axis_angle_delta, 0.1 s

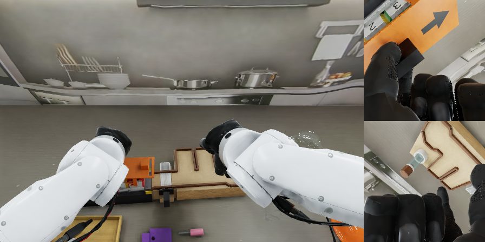R 472 -101 188, 0 0 -100, -100 -10 0, 44, tips -27 -126 178, -29 -186 179, -13 -137 112, 2 -131 102, 13 -132 90. L 501 156 129, 2 0 -100, 99 12 2, 12, tips 7 135 181, 3 165 177, 2 139 117, 13 138 107, 27 128 86. Camera 73 -8 682, 73 0 -68, 1 -100 1

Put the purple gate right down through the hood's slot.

right position: 0.0 0.0 0.0; gripper: 4.7; thumb: 0.0 0.0 0.0; index: 0.0 0.0 0.0
left position: -0.1 0.0 -0.8; rotation: -0.41 0.76 0.51 1.0; gripper: 0.0; thumb: 0.0 0.0 0.0
